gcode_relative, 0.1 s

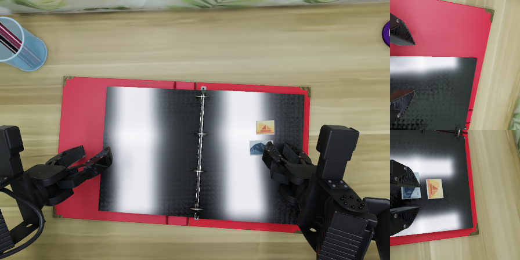R 304 -157 53, 44 15 -88, -7 -98 -20, 33. L 300 231 54, 42 -36 -83, -5 -92 38, 71. Camera 308 -8 720, 6 4 -100, 0 -100 -4

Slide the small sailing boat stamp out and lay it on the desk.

T1 G91 G1 X7.3 Y3.6 Z-1.8 A-1.9 B0.0 C-0.2 S13.6
T2 G91 G1 X0.0 Y0.0 Z0.0 A0.0 B0.0 C0.0 S70.3
